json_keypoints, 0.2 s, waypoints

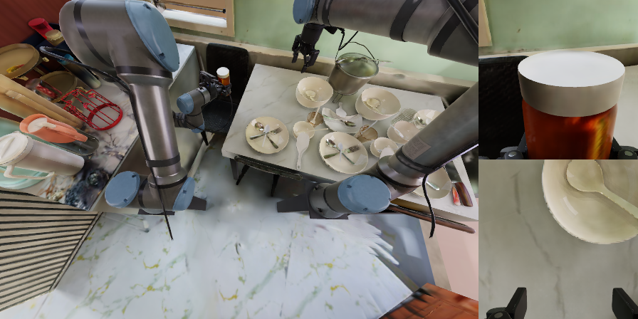R 615 -271 206, 0 0 -100, -91 -41 0, 79. L 619 102 109, 81 -53 -27, -54 -84 0, 61. Camera -70 3 648, 38 2 -92, 2 -100 -1
{"right": {"points": [615.3, -270.1, 325.5, 660.2, -250.2, 205.4, 570.2, -290.8, 205.6]}, "left": {"points": [522.6, 164.9, 141.7, 597.3, 67.9, 109.5, 641.4, 135.8, 109.2]}}

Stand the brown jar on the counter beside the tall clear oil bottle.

{"right": {"points": [615.2, -269.7, 325.5, 660.5, -249.7, 205.4, 569.8, -290.7, 205.6]}, "left": {"points": [517.4, 176.2, 145.9, 601.0, 89.4, 114.1, 634.4, 147.6, 114.1]}}
